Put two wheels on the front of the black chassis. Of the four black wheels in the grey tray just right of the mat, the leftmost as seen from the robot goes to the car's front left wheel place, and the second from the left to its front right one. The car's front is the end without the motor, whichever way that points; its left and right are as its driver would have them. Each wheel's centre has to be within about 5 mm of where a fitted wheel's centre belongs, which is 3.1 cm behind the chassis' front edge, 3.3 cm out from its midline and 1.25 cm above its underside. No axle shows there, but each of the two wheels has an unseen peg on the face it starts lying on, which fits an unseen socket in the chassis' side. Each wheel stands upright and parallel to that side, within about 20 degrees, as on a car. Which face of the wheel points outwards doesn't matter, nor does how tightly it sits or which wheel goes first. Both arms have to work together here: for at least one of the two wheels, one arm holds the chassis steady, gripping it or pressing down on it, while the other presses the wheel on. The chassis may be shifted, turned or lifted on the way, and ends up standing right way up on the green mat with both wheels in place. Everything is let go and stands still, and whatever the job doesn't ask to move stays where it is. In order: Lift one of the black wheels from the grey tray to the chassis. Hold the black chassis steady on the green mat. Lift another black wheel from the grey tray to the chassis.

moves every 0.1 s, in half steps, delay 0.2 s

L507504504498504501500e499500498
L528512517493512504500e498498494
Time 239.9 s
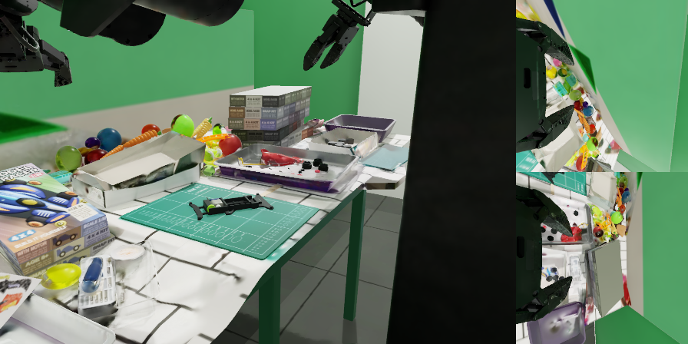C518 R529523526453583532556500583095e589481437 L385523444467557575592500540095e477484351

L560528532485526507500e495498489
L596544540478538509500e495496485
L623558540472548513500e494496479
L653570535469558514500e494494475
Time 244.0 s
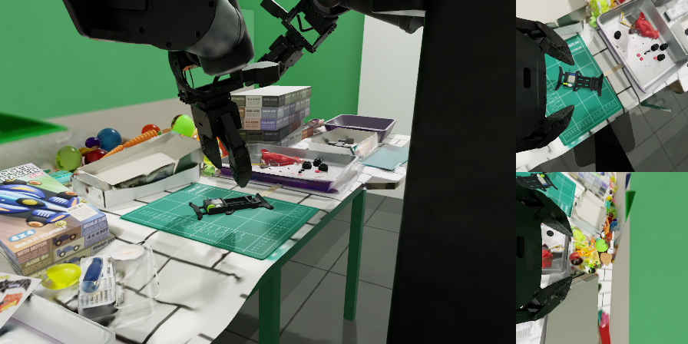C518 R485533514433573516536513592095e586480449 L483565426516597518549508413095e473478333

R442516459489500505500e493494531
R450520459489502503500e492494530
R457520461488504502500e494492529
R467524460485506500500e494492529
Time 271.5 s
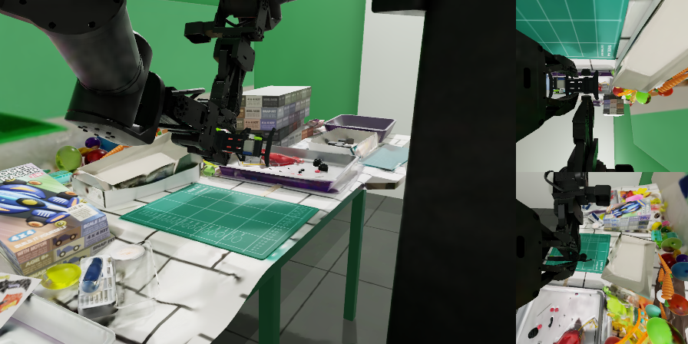C518 R476540452481591463539542582023e557451496 L483548450539542582518409538041e462473327

R501504496
R501504496
R501504496
R501504496
R501504496
R501504496
R501502496
R501502498498500499518
R500500500498500499518
R501498502500500500516
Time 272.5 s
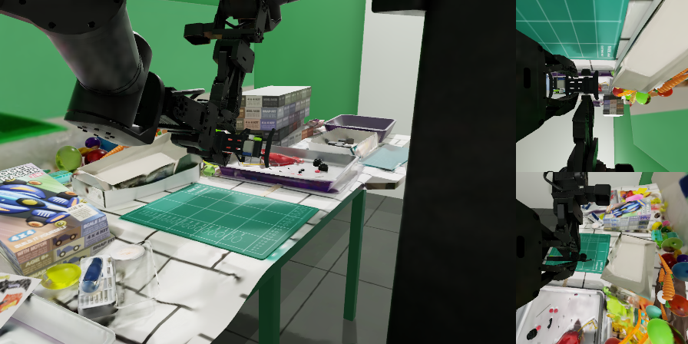C518 R475541452481591462539542582023e557452495 L483548450539543582518409538041e462473327

R499492504500500500507 L498508494
R502484508 L498508494
R505478515 L499508496
R506470519 L499506496
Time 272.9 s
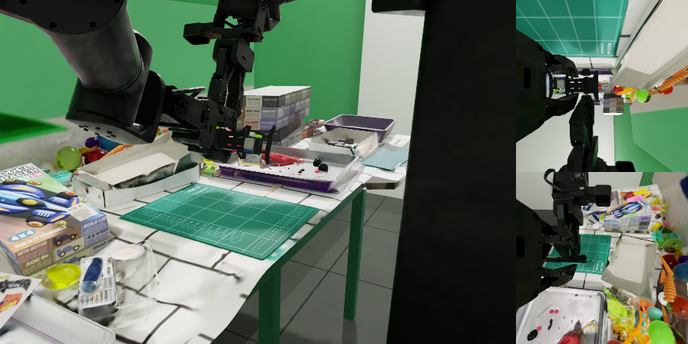C518 R476540451482590461539543582039e557451496 L483547450539541582518409537041e462473327

R506466521
R528454544
R549442567
R556438583
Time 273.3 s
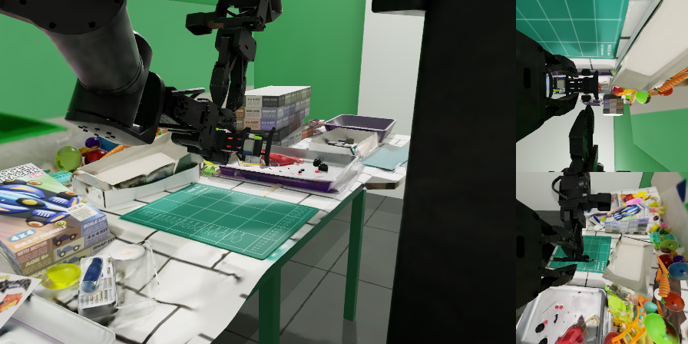C518 R478533454482590461539543582039e560448498 L483548450539542582518409538041e462473327

R556438581
R533464553
R509488524
hold
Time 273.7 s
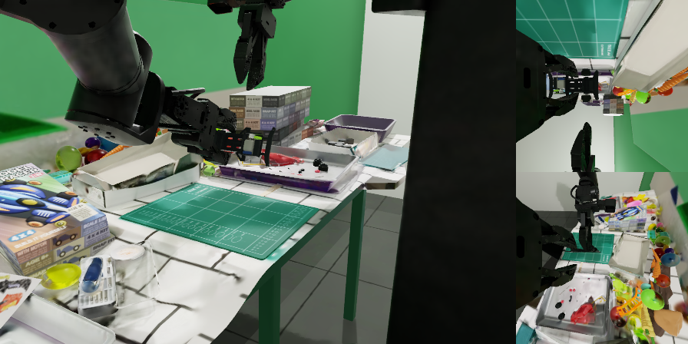C518 R489522469482591462539542582039e570440503 L483548450539542582518409538041e462473327

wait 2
L495508491485500507490
L492516481472500513490
L491508484473500514490
L491510484473500514490
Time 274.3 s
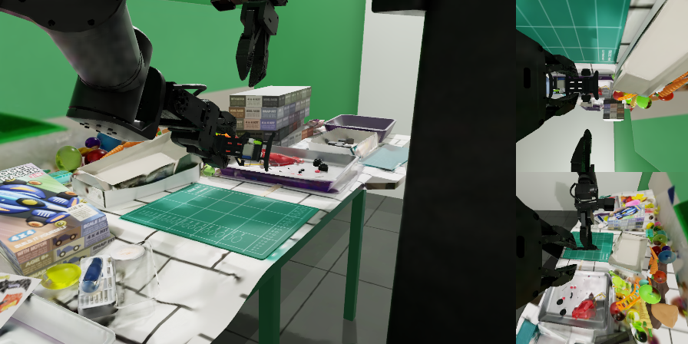C518 R489521469482591462539542582039e571439504 L482550448537551578521414546041e462472327

L491510484473500514490
L491510484471500515490
L492508488471500513490
L491508492472500513490
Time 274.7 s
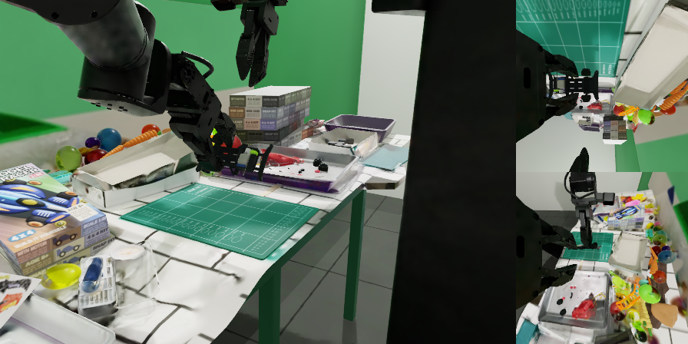C518 R489521469482591462539542582039e572439504 L480555442529574561532432566041e463472326

L493508492473500514490
L495508489473500514490
L495508491474500512490
L493510492472500513490
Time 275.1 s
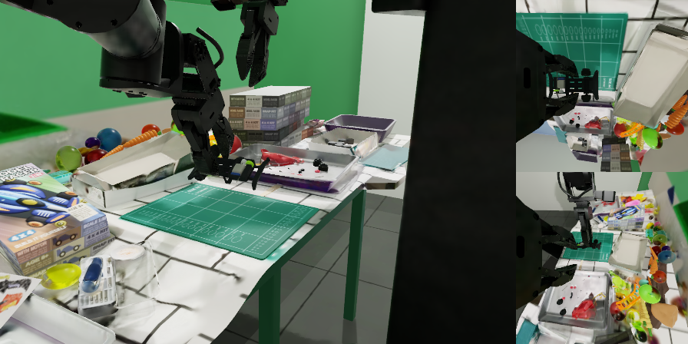C518 R489521469482591462539542582039e572439504 L478559437521587544538451579041e464474330

L493512492473500514490
L495512491473500514490
L494514487471500513490
L493514492471500513490
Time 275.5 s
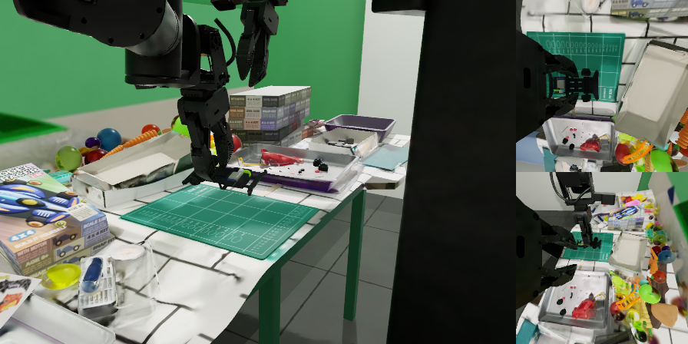C518 R489521469482591462539542582039e572439504 L476562433511597523542474587041e466478336

L492522494476500511490
L497528497484500509490
L498520499491500505490
L501516504
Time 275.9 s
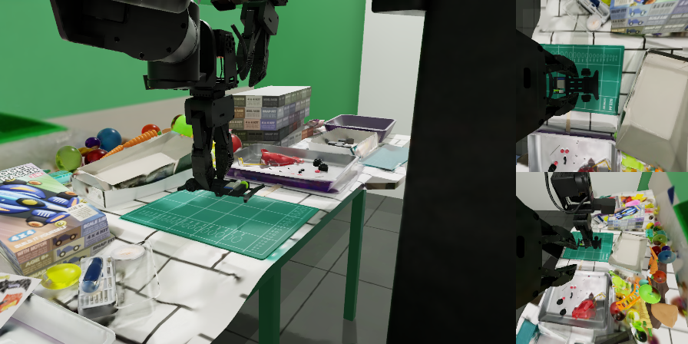C518 R489521469482591462539542582039e572439504 L474566429502600504543496590041e469482345

L499520504498500501490e485500511
L501522502e483498512
L499516502
L498510501
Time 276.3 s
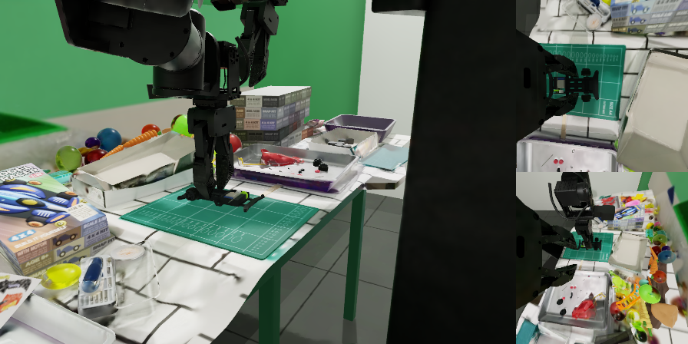C518 R489521469482591462539542582039e572439504 L474570429500600500543499590041e468482348

L498510501
L497514503
L497514503
L499512504
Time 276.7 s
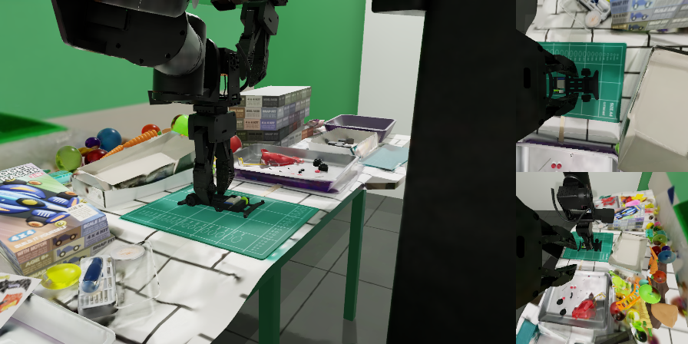C518 R489521469482591462539542582039e572439504 L474573429500600500544500590041e467482349

L502506506
L501502504e491498505
Le490498503
hold
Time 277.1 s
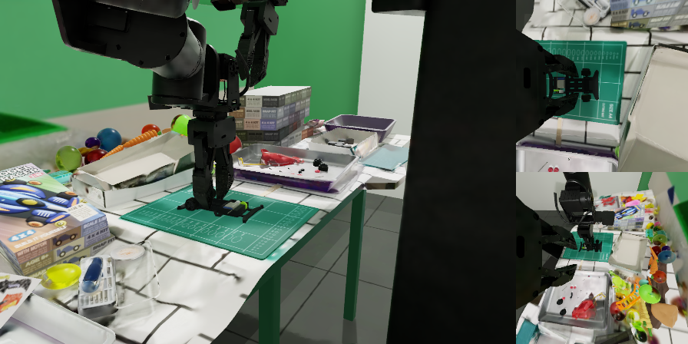C518 R489521469482591462539542582039e572439504 L474575429500600500543500590042e467482349

hold
hold
L501500502500500500521
L501500502500500500521
L499496502500500500519
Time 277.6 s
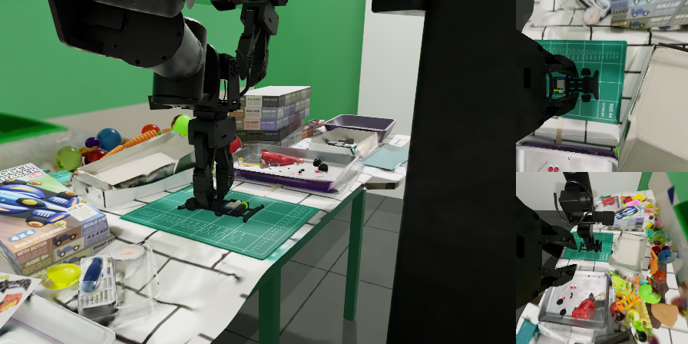C518 R489521469482591462539542582039e572439504 L474575429500600500544500590042e466482349

L499492502500498500509
L499470502
L498450501
L496428499
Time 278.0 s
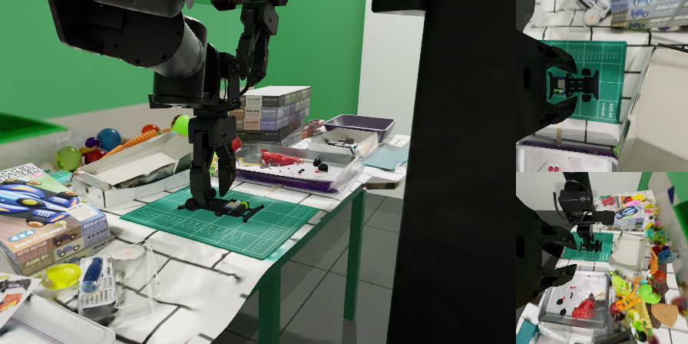C518 R489521469482591462539542582039e572439504 L474574429500600500543500590061e466482349

L493414496
L494446500e479492487
L499484502e484494496
hold
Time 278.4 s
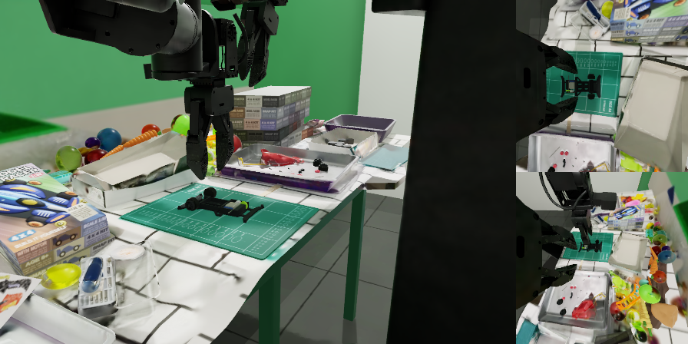C518 R489521469482591462539542582039e572439504 L473560428500600500543500590061e465481346

L501496504
L499496504
L499498502
L501498502
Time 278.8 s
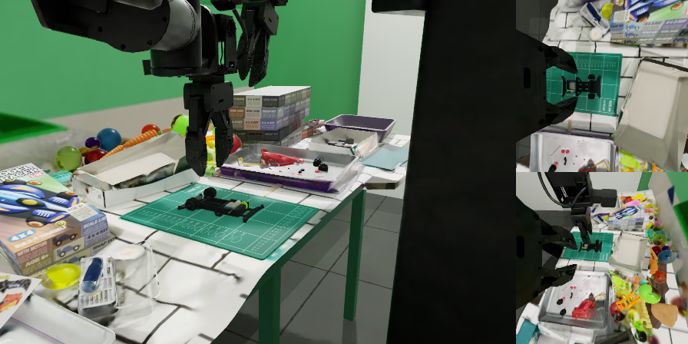C518 R489521469482591462539542582039e572439504 L473559428500600500543500590061e463480345

hold
hold
hold
hold
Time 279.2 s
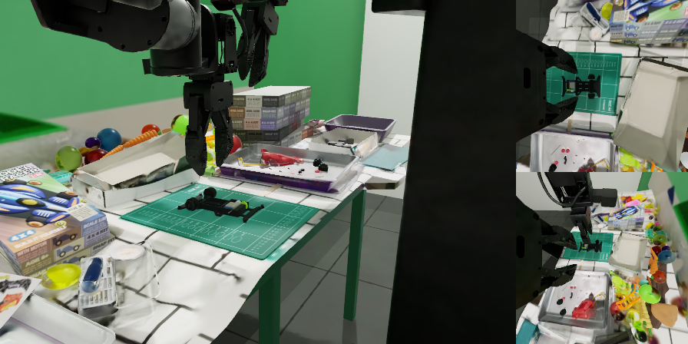C518 R489521469482591462539542582039e572439504 L473559429500600500543500590061e463480346

hold
hold
hold
hold
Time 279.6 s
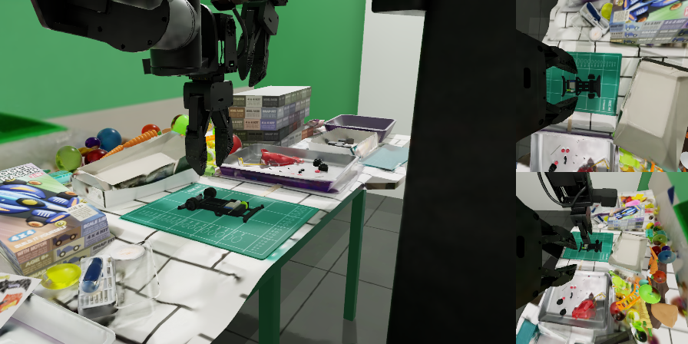C518 R489521469482591462539542582039e572439504 L473559429500600500543500590061e463480346

hold
hold
hold
hold
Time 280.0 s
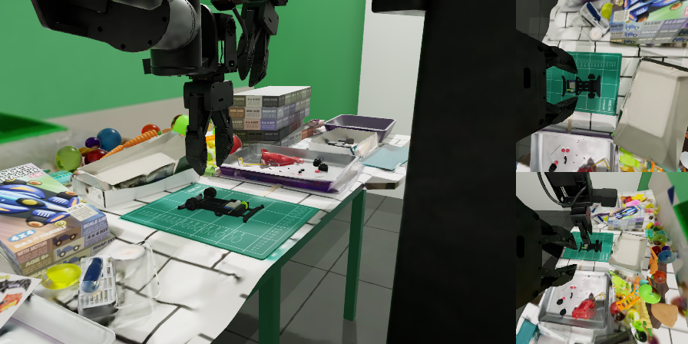C518 R489521469482591462539542582039e572439504 L473559429500600500543500590061e463480346

done
